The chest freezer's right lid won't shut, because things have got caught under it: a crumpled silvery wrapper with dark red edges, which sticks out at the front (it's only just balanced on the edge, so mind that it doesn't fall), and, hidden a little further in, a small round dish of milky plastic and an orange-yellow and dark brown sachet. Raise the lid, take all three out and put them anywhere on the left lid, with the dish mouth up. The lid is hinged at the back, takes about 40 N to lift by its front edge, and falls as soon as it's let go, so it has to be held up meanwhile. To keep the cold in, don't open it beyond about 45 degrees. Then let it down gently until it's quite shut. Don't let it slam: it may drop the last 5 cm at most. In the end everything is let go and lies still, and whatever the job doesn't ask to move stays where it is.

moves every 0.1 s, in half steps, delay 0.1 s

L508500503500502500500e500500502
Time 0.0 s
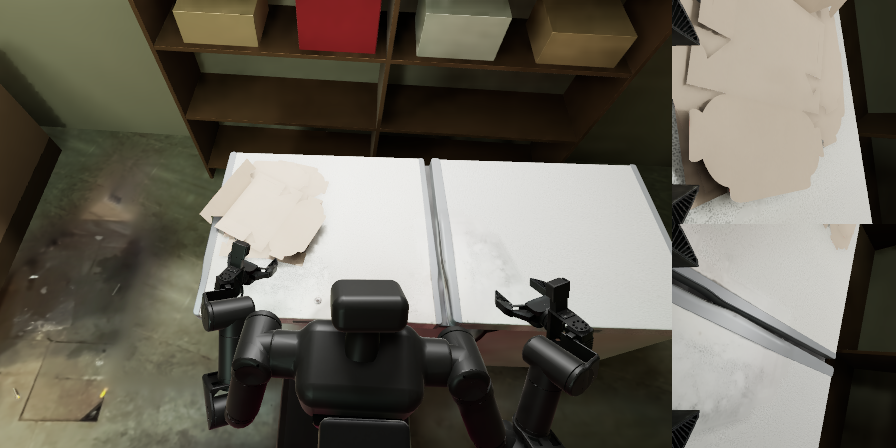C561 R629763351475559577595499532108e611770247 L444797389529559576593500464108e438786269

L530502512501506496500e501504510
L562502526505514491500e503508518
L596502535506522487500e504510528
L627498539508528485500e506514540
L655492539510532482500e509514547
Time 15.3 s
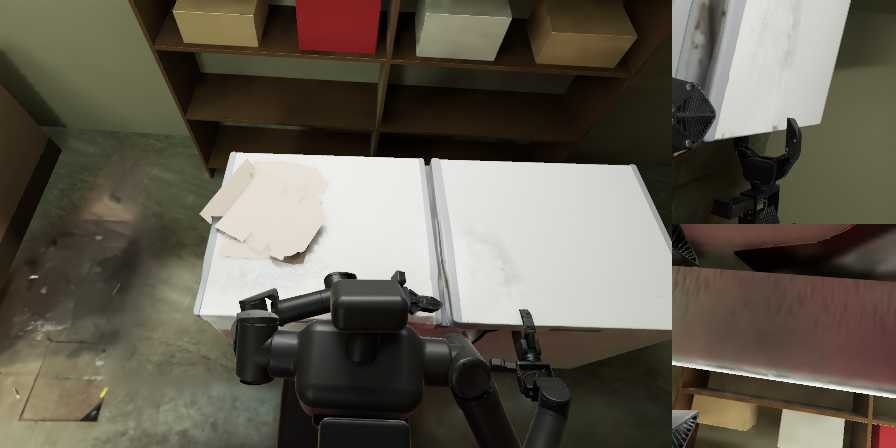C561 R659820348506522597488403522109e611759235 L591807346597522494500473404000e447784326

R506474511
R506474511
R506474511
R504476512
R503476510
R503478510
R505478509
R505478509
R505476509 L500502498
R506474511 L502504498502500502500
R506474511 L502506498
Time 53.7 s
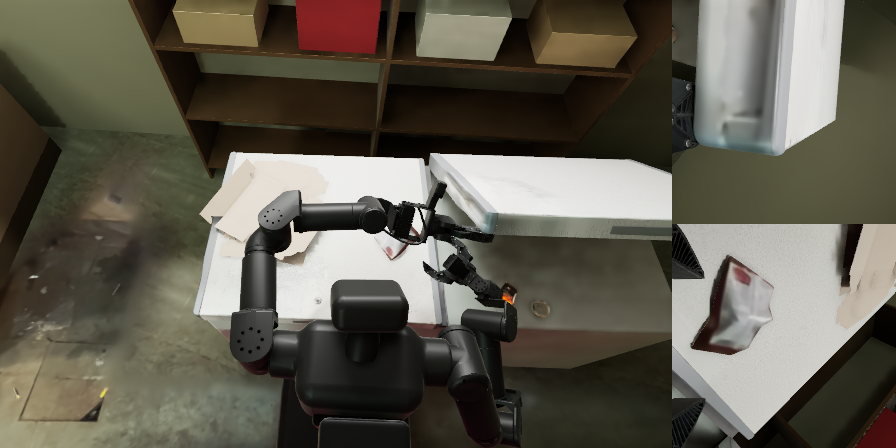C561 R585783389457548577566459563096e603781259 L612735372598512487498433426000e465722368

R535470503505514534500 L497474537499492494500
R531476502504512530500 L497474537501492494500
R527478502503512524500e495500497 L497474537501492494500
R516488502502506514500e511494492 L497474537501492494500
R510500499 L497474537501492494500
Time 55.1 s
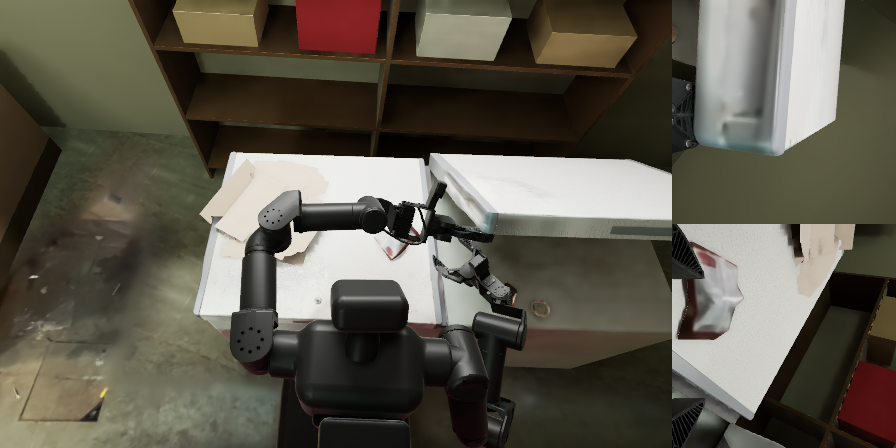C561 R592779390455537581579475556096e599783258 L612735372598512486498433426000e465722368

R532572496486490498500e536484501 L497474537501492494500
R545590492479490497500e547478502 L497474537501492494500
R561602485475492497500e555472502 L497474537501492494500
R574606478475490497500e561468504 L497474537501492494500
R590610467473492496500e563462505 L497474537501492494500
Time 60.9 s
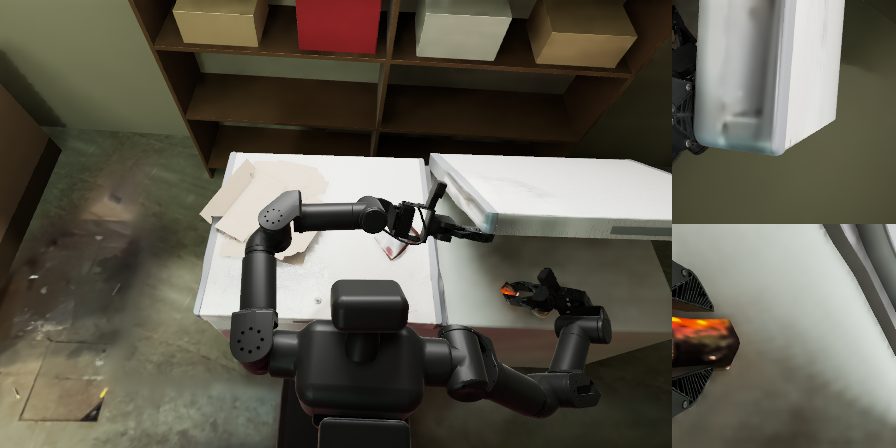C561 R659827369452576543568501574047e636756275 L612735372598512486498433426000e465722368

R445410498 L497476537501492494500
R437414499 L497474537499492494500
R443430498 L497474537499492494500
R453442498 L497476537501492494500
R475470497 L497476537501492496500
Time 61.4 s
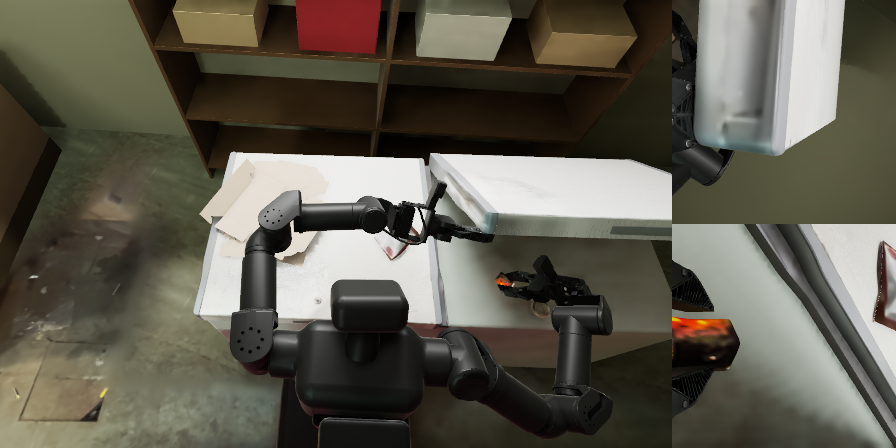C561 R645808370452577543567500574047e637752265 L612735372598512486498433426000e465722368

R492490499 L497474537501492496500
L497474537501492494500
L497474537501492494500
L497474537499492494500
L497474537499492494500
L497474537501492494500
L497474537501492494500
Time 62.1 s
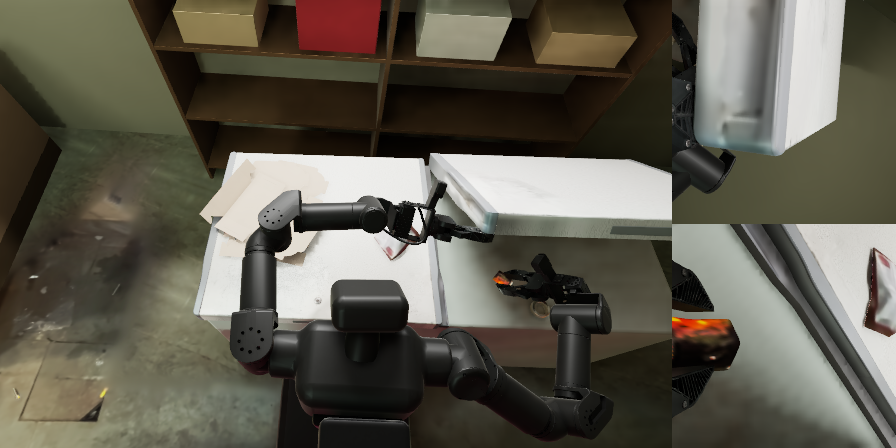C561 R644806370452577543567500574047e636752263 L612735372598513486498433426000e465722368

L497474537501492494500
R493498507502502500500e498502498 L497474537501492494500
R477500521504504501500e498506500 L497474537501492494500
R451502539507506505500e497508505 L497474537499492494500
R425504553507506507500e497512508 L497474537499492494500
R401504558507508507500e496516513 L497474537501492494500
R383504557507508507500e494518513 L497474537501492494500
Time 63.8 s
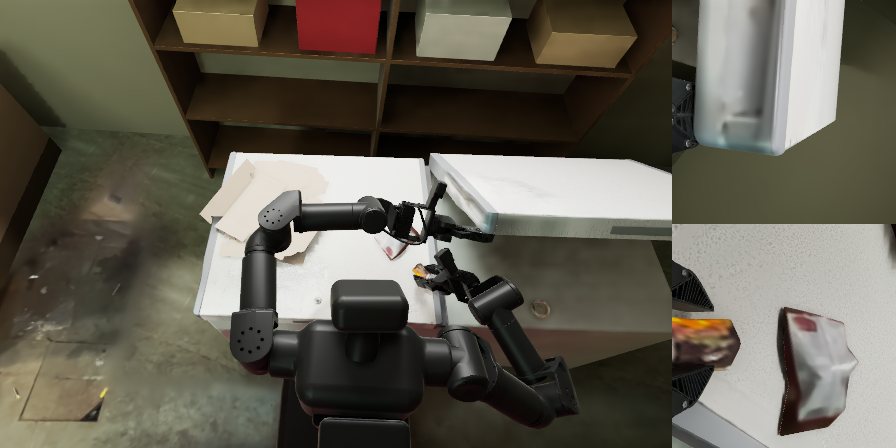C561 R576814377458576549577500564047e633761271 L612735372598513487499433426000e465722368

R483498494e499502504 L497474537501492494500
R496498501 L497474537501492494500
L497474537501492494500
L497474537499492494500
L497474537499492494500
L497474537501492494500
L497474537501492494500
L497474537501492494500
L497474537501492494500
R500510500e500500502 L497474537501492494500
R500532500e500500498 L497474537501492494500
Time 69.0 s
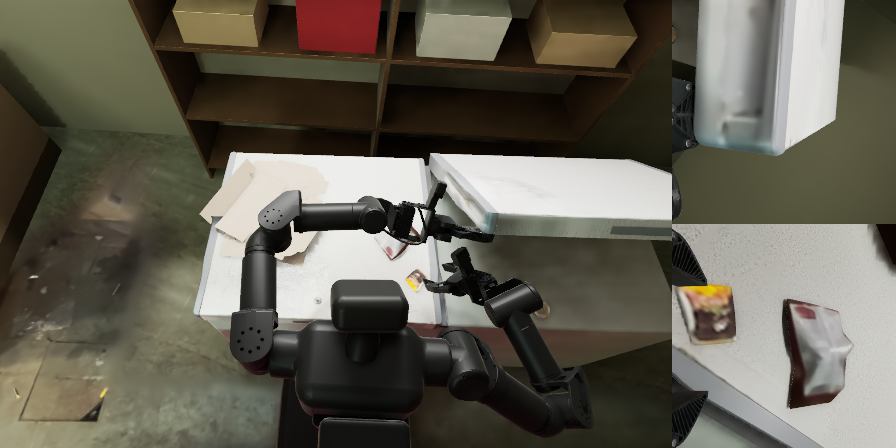C561 R591808376457575551582507557086e636753264 L612735372598512486498433426000e465722368

R637560499493528511500e505468467 L497474537499492494500
R660564488493530507500e506464469 L497476537499492494500
R676562473494530503500e506462471 L497476537501492494500
R690556459496530499500e506460473 L497474537501492494500
R694548442497528494500e507460475 L497474537499492494500
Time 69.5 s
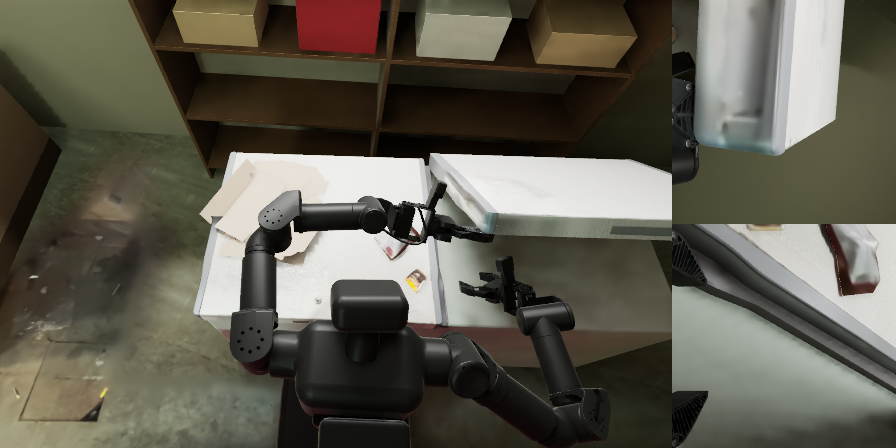C561 R631821373466574558592514536086e637745257 L612735372598512486498433426000e465722368

R692536431499526492500e505460477 L497476537499492494500
R685524419498522488500e505460481 L497476537501492494500
R668512416498518486500e506462485 L497474537501492494500
R644502421498516486500e504468487 L497474537501492494500
R617496429498512486500e503474492 L497476537499492494500
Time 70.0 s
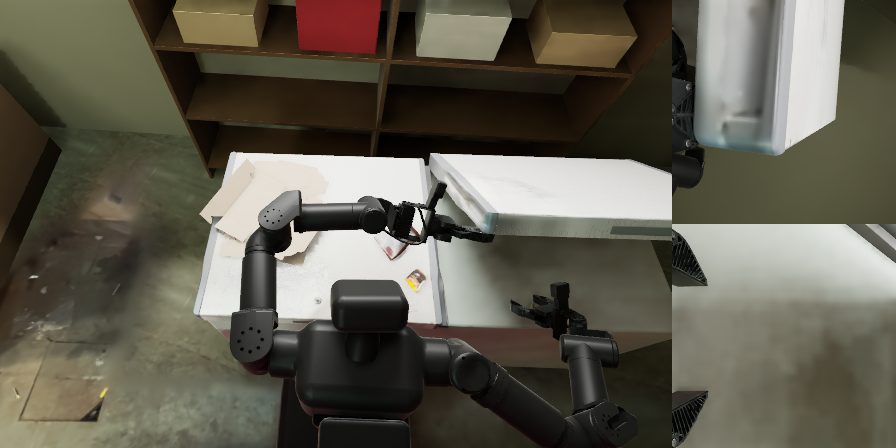C561 R674826356484576563598505519086e638737253 L612735372598512486498433426000e465722368

R585492446499508490500e503480495 L497476537499492494500
R550496467499504494500e502488498 L497474537501492494500
R520498487e502494500 L497474537501492496500
R504500497 L497476537501492496500
L497476537501492494500
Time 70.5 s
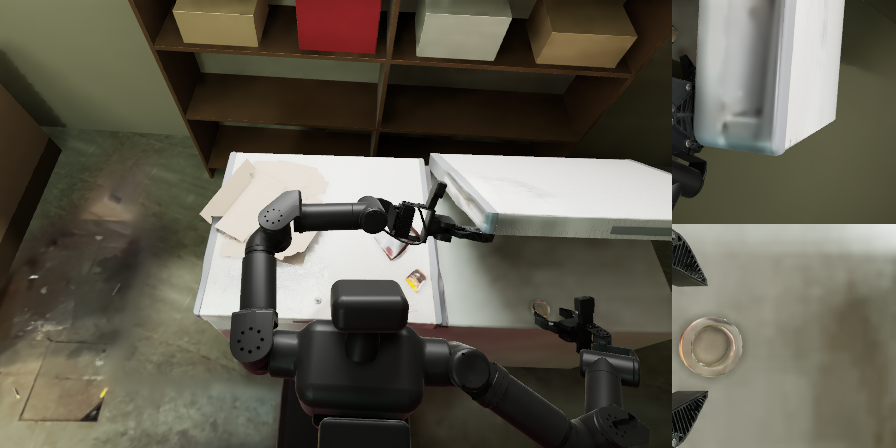C561 R686824348491577564599500515086e639733252 L612735372598513486498433426000e465722368

L497474537501492494500
L497474537499492494500
L497474537499492494500
L497474537501492494500
L497474537501492494500
L497474537501492494500
R499516506e503508510 L497474537501492494500
R497546523e508526531 L497474537501492494500
R499564536e511538549 L497474537499492494500
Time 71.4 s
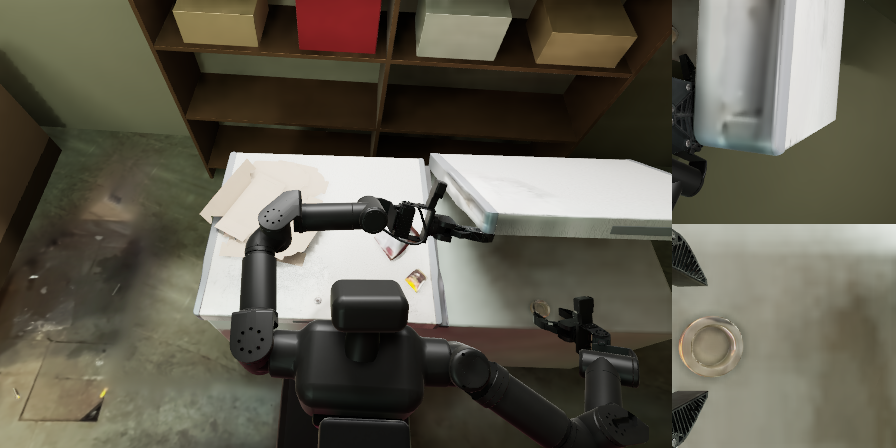C561 R686829349491577563599500515086e639735254 L612735372598513486498433426000e465722368

R501552536e508532545 L497474537499492494500
R501522522e503516524 L497476537501492494500
R499504510 L497476537501492494500
R501500504 L497474537501492494500
L497474537499492494500
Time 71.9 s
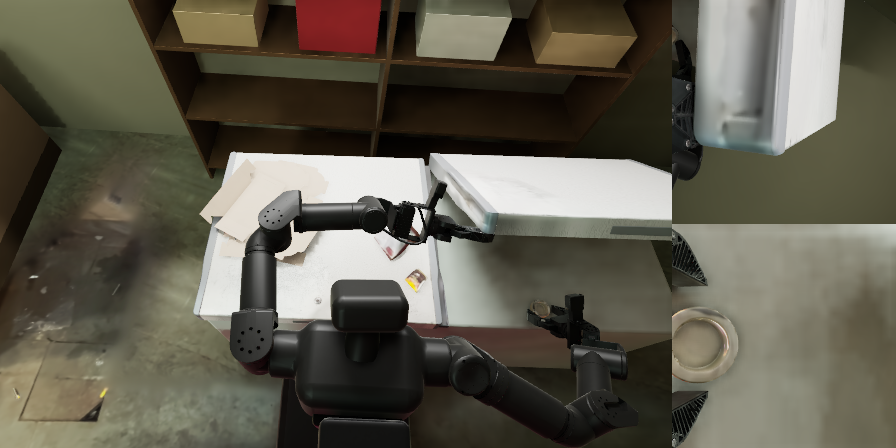C561 R686835354490577563599500515086e640739260 L612735372598512486498433426000e465722368

L497474537499492494500
L497476537501492494500
L497476537501492494500
L497474537501492494500
L497474537499492494500
L497476537499492494500
R500500500500500500463 L497476537501492494500
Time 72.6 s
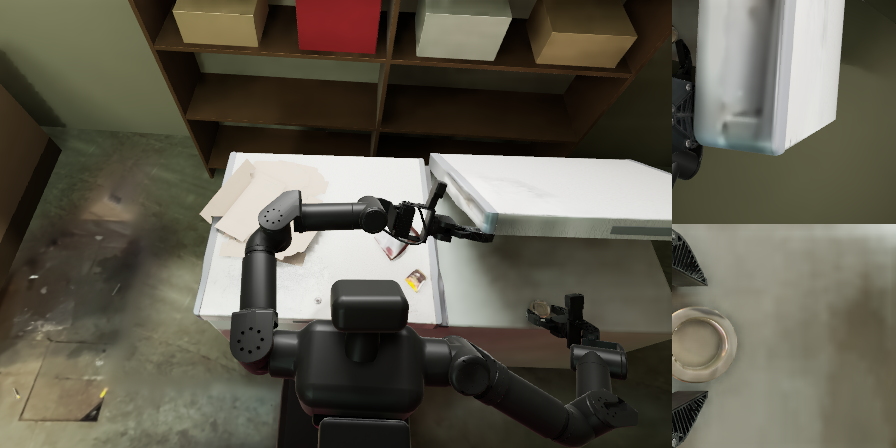C561 R686835354490577564599500515086e640739260 L612735372598512486498433426000e465722368

R500500500500500500463 L497474537501492494500
R500500500500500500470 L497474537501492494500
R500500500500500500487 L497476537499492494500
R500500500500500500489 L497476537499492494500
R500500500500500500489 L497474537501492494500
R500500500500500500489 L497474537501492494500
L497476537501492494500
L497476537499492494500
L497474537499492494500
L497474537501492494500
R498474498 L497476537501492494500
R494448499 L497476537501492494500
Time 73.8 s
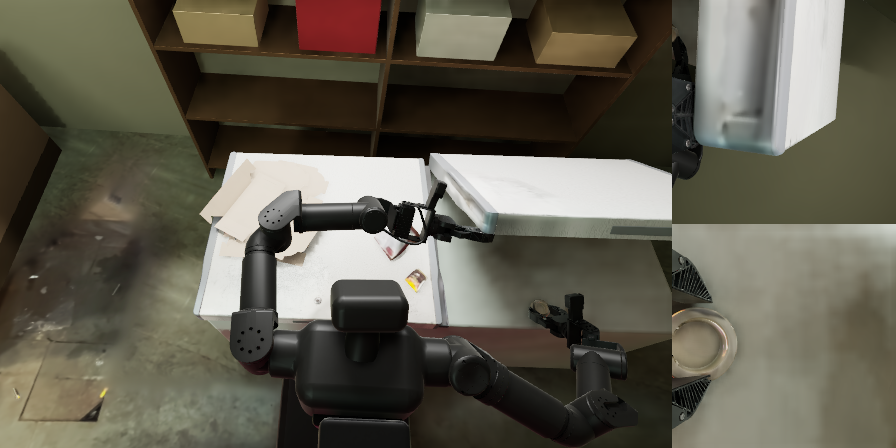C561 R686834354490577564599500515061e640738258 L612735372598512486498433426000e465722368

R476420499 L497474537501492494500
R457410496500496500490 L497474537499492494500
R443408496 L497476537499492494500
R437412497500496500490 L497476537501492496500
R443426498500496500490 L497474537501492496500
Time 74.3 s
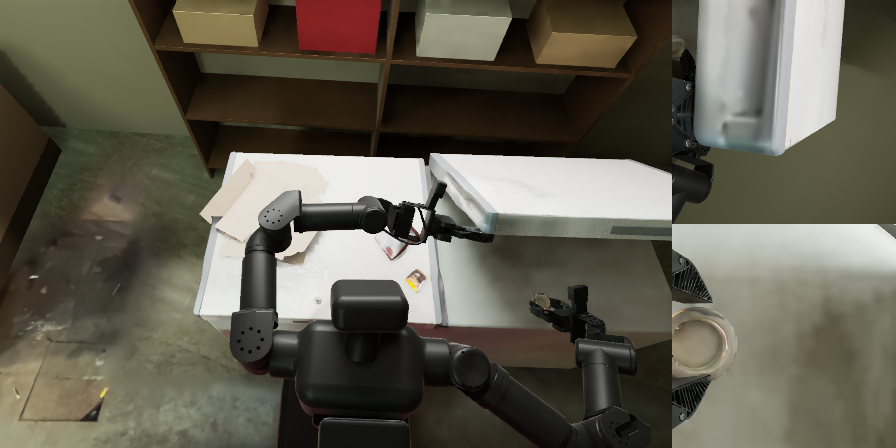C561 R675813354489577563599501517061e637730248 L612735372598512486498433426000e465722368

R455438498 L497474537501492494500
R475468497 L497474537501492494500
R492488499 L497474537501492494500
L497474537499492494500
L497474537499492494500
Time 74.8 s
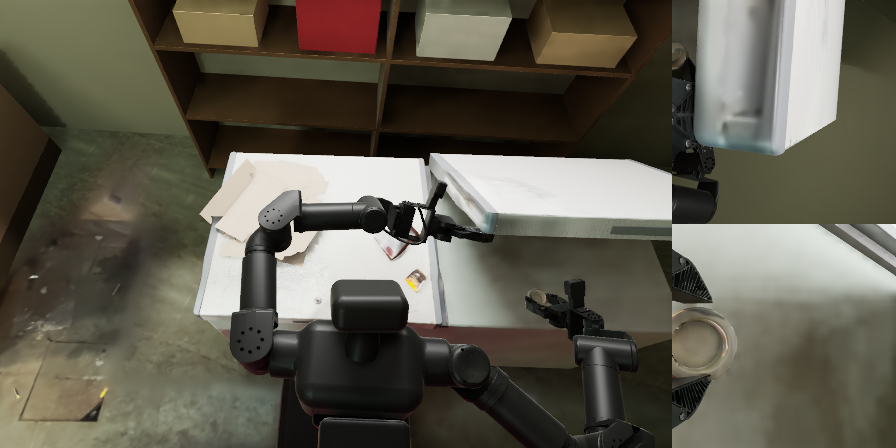C561 R669805354488577563598500518061e635727243 L612735372598513486498433426000e465722368

L497474537501492494500
L497474537501492494500
L497474537501490494500
L497474537501490494500
L497474537499492494500
L497476537499492494500
L497474537501492494500
R494502503500498500490e500500502 L497474537501492494500
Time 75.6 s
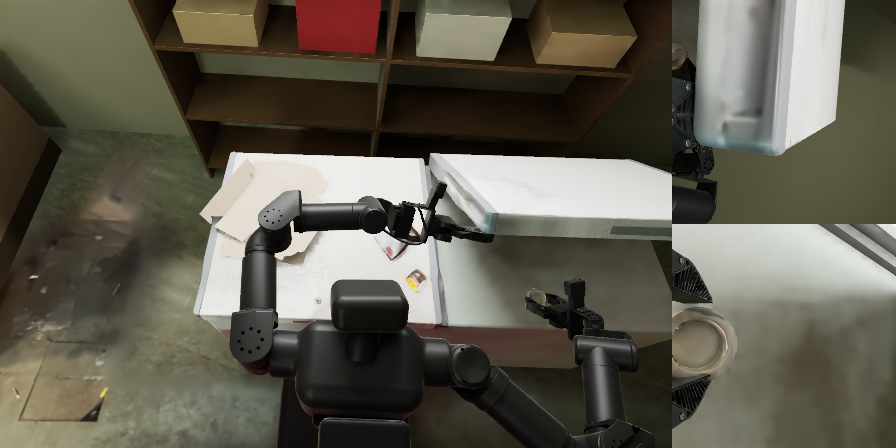C561 R669805354488577563598500518061e635727244 L612735372598513487499433426000e465722368

R484504512502496498490e503498504 L497474537501492494500
R466510529503494495490e507496509 L497474537501492494500
R443514542503494495490e510496515 L497474537501492494500
R422518549503492495490e513494518 L497474537501492494500
R404520552505490495490e515494522 L497474537499492494500
R388522552505490495490e516492526 L497474537499492494500
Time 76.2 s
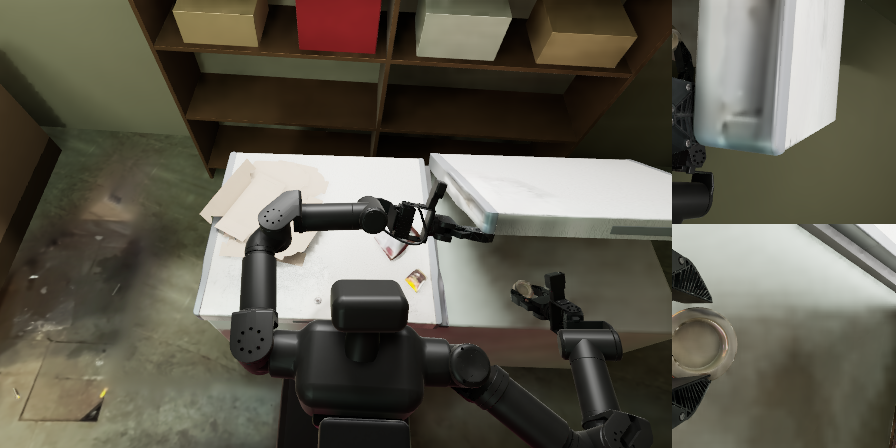C561 R656808364490574566597494522061e637726247 L612735372598513487499433426000e465722368

R373522544506492497490e516492530 L497476537501492494500
R358520536504492499490e517494532 L497474537501492494500
R349520521504492501490e517494534 L497474537501492494500
R348514509503494504490e517494534 L497474537499492494500
R347514491501498506490e515496534 L497474537499492494500
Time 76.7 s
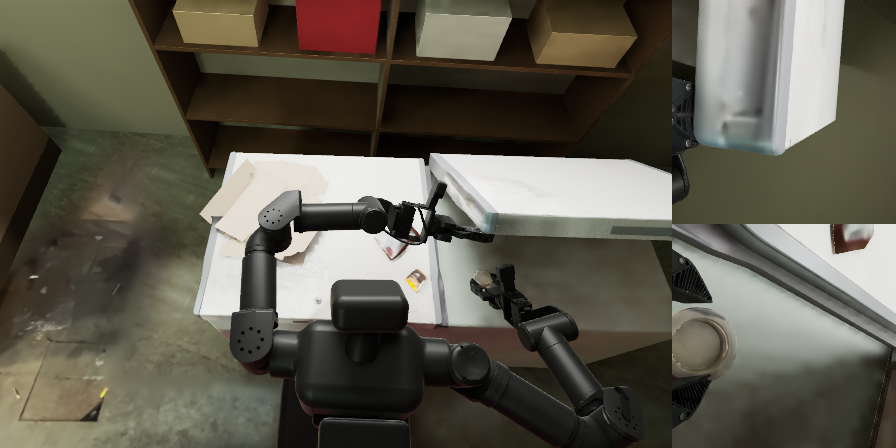C561 R623812373489571570596491525061e641724254 L612735372598513487499433426000e465722368

R352508478e515496536 L497476537501492494500
R359504463497500506490e513496535 L497476537501492494500
R370500454493502509490e513498535 L497474537501492494500
R386494447493502507490e511498533 L497474537499492494500
R401492443493502505490e508498529 L497476537499492494500
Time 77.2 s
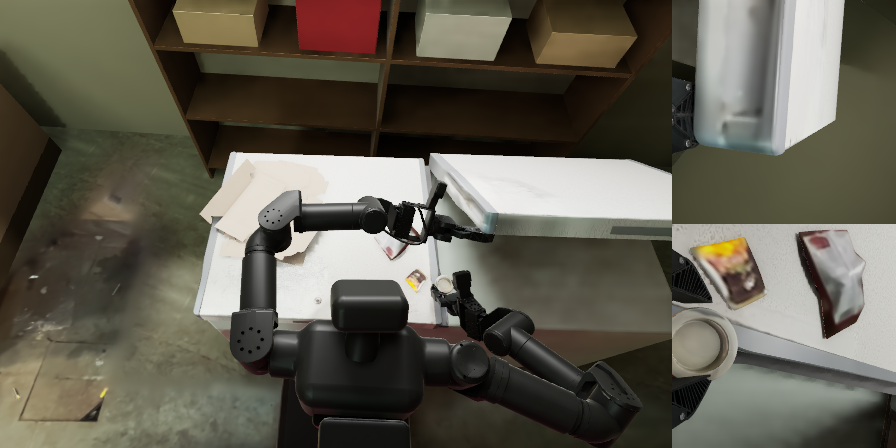C561 R591812365488572569597495522061e644724262 L612735372598513487498433426000e465722368

R415492441491504505490e508500525 L497476537501492494500
R430490445491504505490e505500523 L497474537501492494500
R445490453493502505490e504500518 L497474537501492494500
R462492463494500503490e504500512 L497476537499492494500
R479496477e501500508 L497476537499492494500
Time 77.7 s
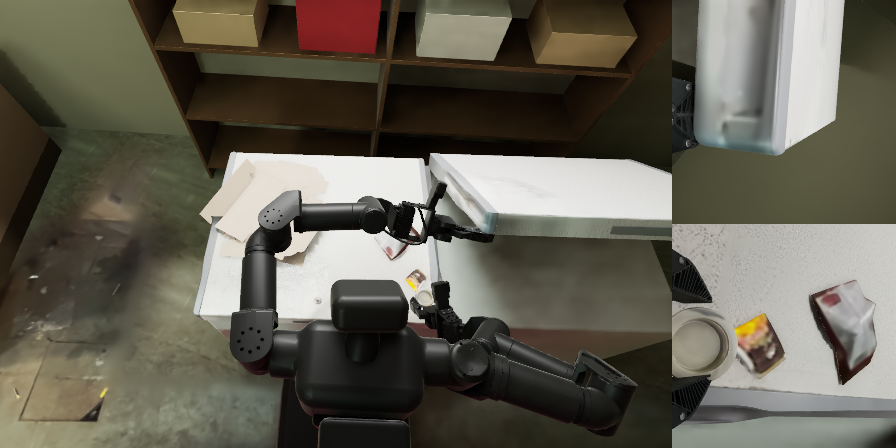C561 R576809353488576564598499519061e646723267 L612735372598512487498433426000e465722368

R491498491e501502506 L497474537501492494500
R498500498 L497474537501492494500
L497476537501492494500
L497476537501492494500
L497474537499492494500
L497474537499492494500
L495476537499492494500
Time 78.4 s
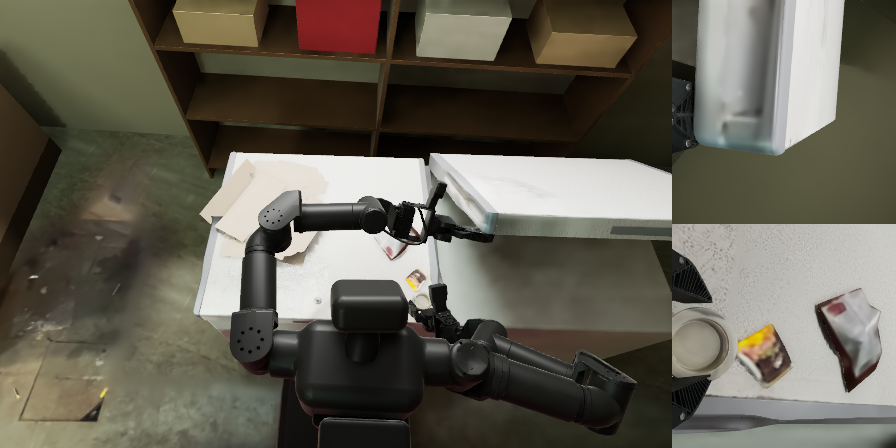C561 R575809351488576564598500519061e646723269 L612735372598512486498433426000e465722368

L495476537501492494500
L497474537501492494500
R500514502498502500490e505502520 L497474537501492494500
R498540502e510506553 L497476537499492494500
R500564498e511508575 L497476537499492494500
R501560490e507508562 L495474537501492494500
R502536488e502504530 L495474537501492494500
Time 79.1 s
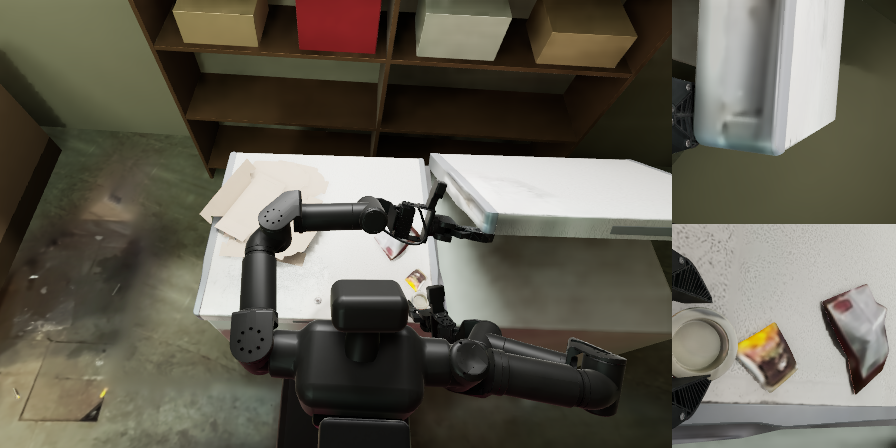C561 R575817352488576564598500518061e648724277 L612735372598512486498433426000e465722368

R503512494 L497476537501492494500
L497476537501492494500
L497474537499492494500
L495474537499492494500
L495476537501492496500
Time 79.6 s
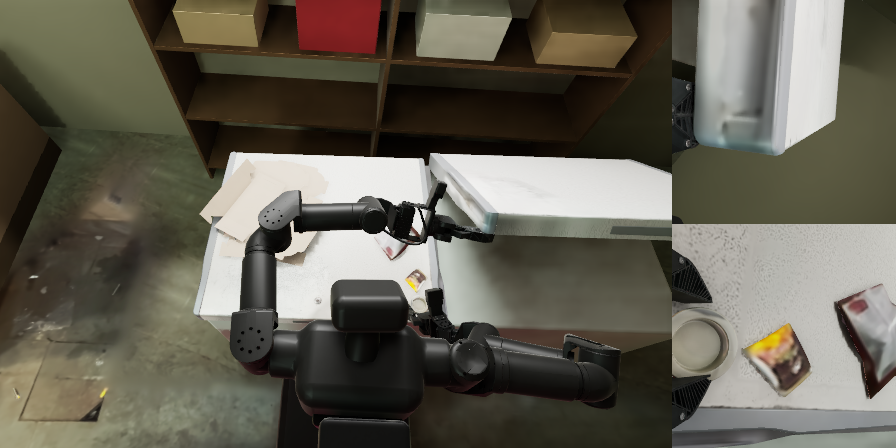C561 R575819351488577563598500518061e648725280 L612735372598512486498433426000e465722368

L497476537501492496500
L497474537501492494500
L497474537501492494500
L497476537501492494500
R500500500500498500527 L497476537501492494500
R500500500500498500527 L497474537499492494500
R500500502500500500522 L497474537499492494500
R500500502500500500509 L497476537499492494500
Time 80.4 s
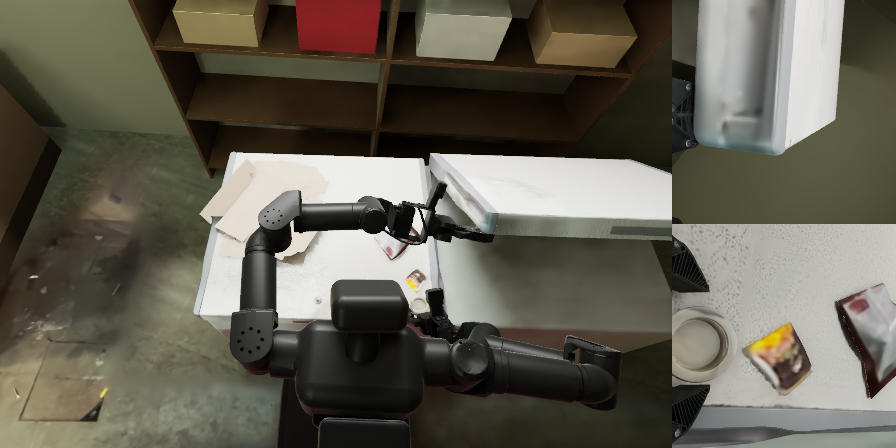C561 R575819351488577563598500519085e648725279 L612735372598512486498433426000e465722368

L497476537501492494500
L497474537501492494500
L497474537501492494500
L497476537499492494500
L497476537499492494500
L497474537501492494500
R499482496 L497474537501492494500
R499462492 L497476537501492494500
R509440491 L497476537501492494500
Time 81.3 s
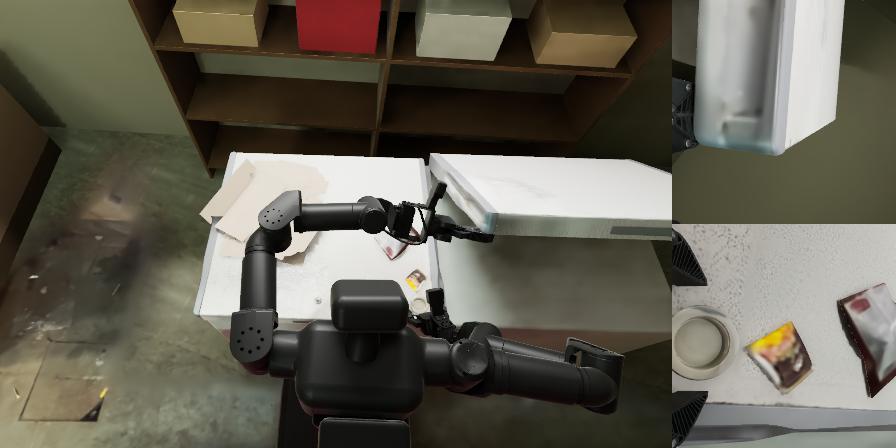C561 R575816350488577562598500519087e646723273 L612735372598512486498433426000e465722368

R523430489 L497474537499492494500
R531438492 L497474537499492494500
R527450492 L495476537501492494500
R516472496 L495476537501492494500
R506490499 L497476537501492494500
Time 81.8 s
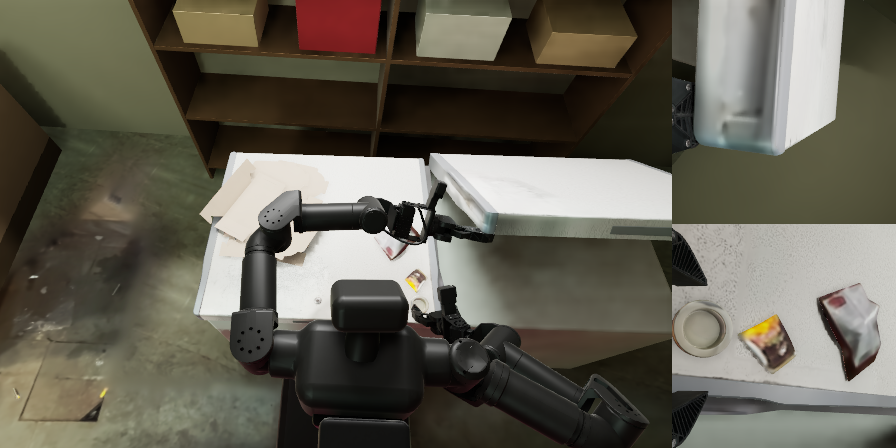C561 R581804348488577563598500519087e641720252 L612735372598512486498433426000e465722368

L497476537499492496500
R497500496 L497474537499492496500
L497474537501492494500
L497474537501492494500
L497474537501492494500
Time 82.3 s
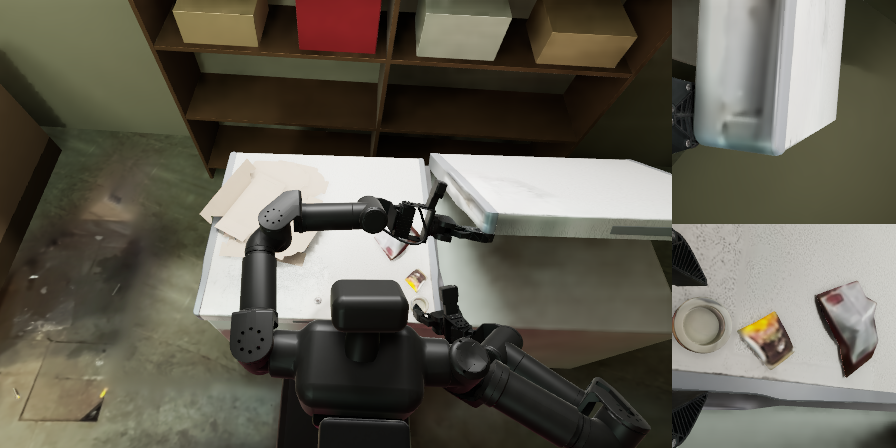C561 R581804348488577563598500519087e640719250 L612735372598513486498433426000e465722368

L497476537501492494500
R509500507502504500500e497500494 L497476537501492494500
R540498525508510503500e486502474 L497474537501492494500
R585496545517518506500e468502446 L497474537499492494500
R628496549523526503500e451506426 L497476537499492494500
R653492537525528503500e440512418 L497476537501492494500
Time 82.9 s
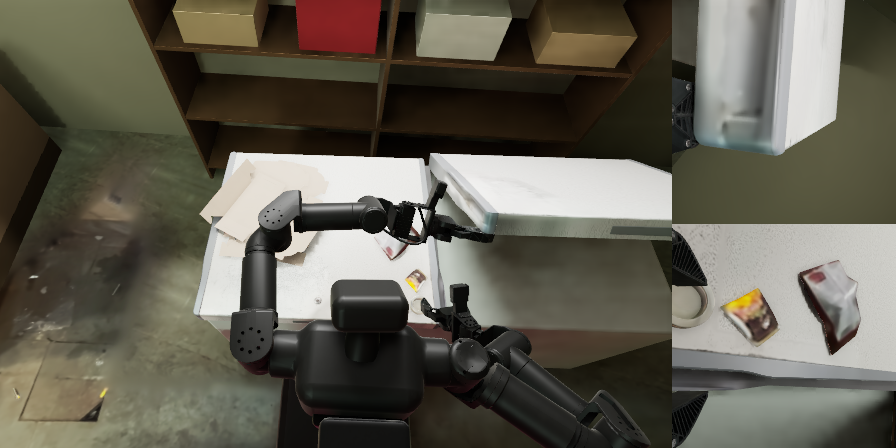C561 R594802355492569572600501509087e634719242 L612735372598513486498433426000e465722368

R658488518526526500500e427516415 L497474537501492494500
R657488494524524497500e424520422 L497474537501492494500
R632492475520518497500e426520436 L497476537499492494500
R600496468514514496500e439518452 L497476537499492494500
R563500475508508497500e460512471 L497474537499492494500
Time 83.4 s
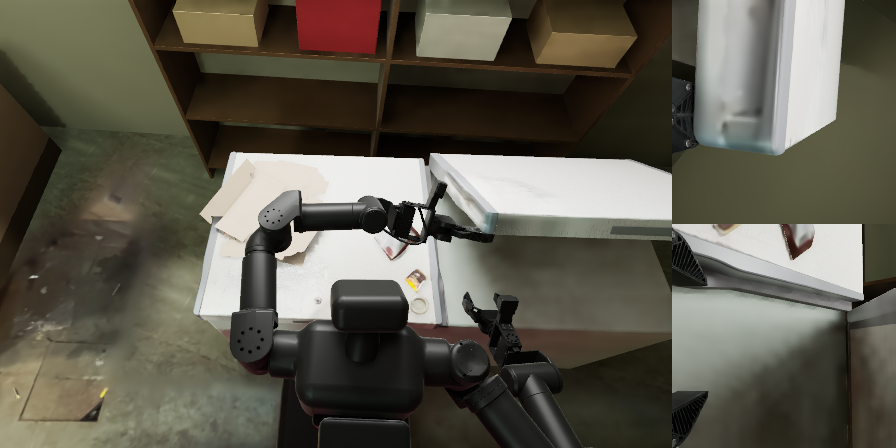C561 R627800354505554584600500494087e619722226 L612735372598512486498433426000e465722368

R527500490e484506488 L497474537501492494500
R508500499 L497476537501492494500
L497476537501492494500
L497474537501492494500
L497474537499492494500
L497476537499492494500
L497476537501492494500
L497474537501492494500
L497474537501490494500
L496486531501490494500
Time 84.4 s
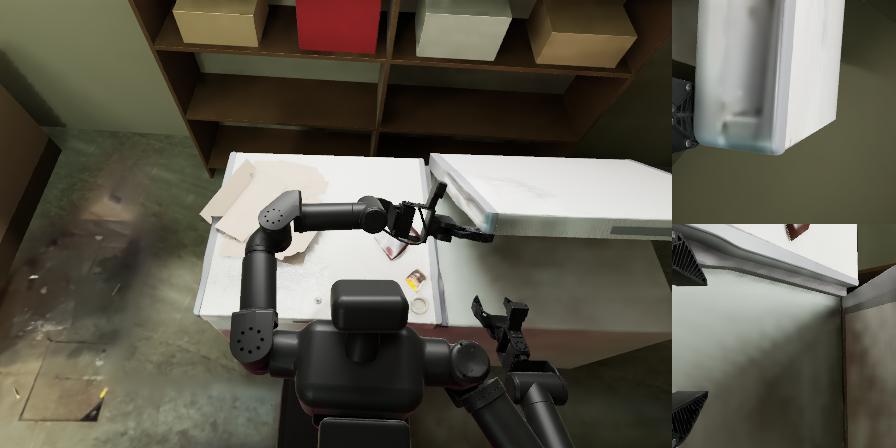C561 R630800352506553585600500493087e615724223 L612735372598512486498433426000e465722368

L495494523503492494500
L496504517505494495500
L495514511506494497500
L495520505504494499500
L495524505504496499500
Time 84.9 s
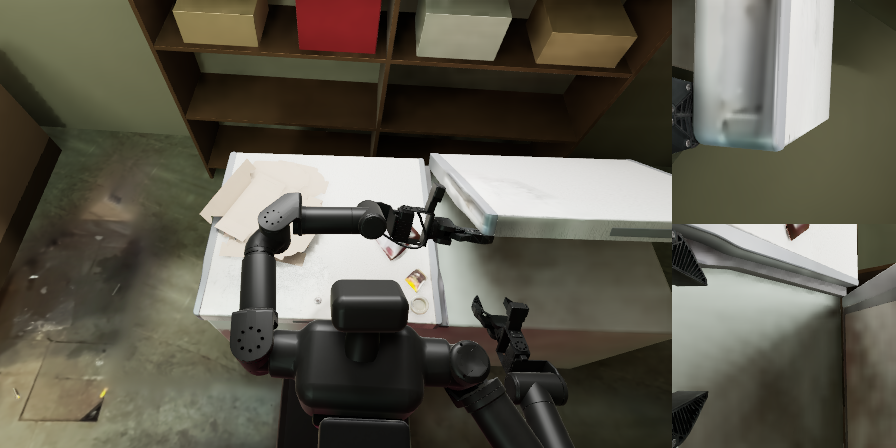C561 R630800352506553585600500493087e615724223 L612737370599511489498436423000e464724368

L495522507504496499500
L495520509504496497500
L495522509504494497500
L495524509504494499500
L495524509504494499500
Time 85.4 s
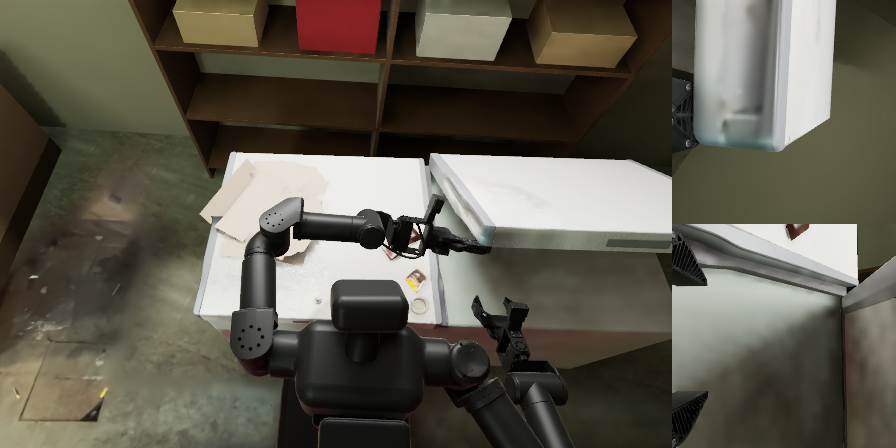C561 R630800352506553585600500493087e615724223 L612744366599511489498439421000e464728367

L495522509506494499500e494526497
L495522511506494497500
L496520513504494497500
L496518515504494497500
L496522513504494499500
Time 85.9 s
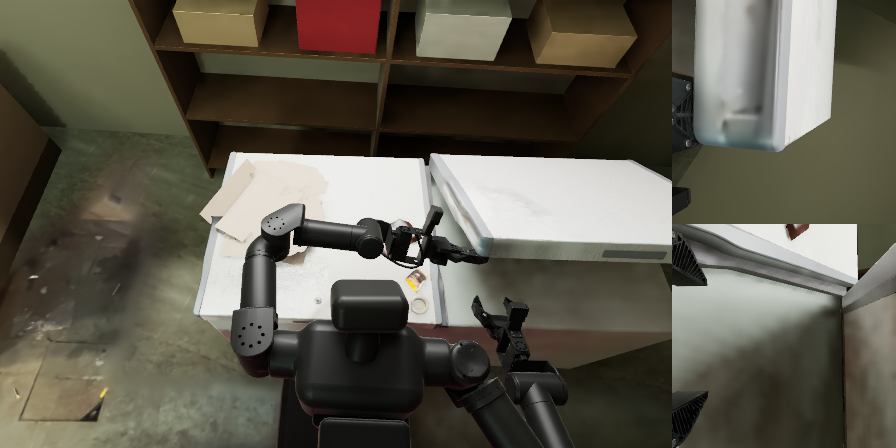C561 R630800352506553585600500493087e615724223 L612750362599511489497443418000e464733367

L496524513504494499500
L496524513504494497500
L496522515504494497500
L496524513504494499500
L498524512506494499500e495528493
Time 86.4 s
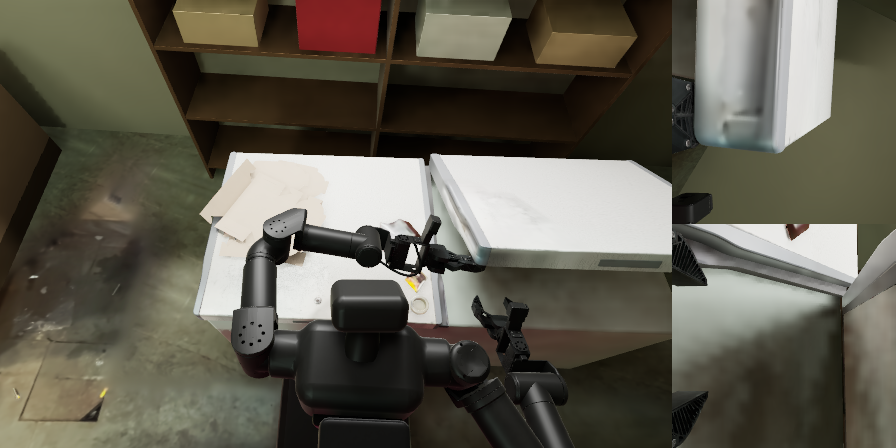C561 R630800352506553585600500493087e615724223 L612757359599512489497446416000e464737366

L498522514506494497500e497530490
L498520514504494497500
L499516518504492497500
L498520516504492497500
L498522514506494499500
